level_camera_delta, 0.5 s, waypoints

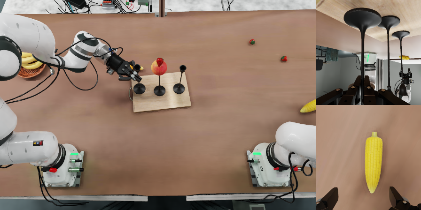R 831 878 391, 0 100 0, 46 0 -89, 89. L -114 847 471, 81 32 -49, 52 1 86, 8. Camera 1030, -2 93 36, 100 2 0

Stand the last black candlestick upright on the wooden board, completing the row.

R534526498500506500501 L501519496497494494492
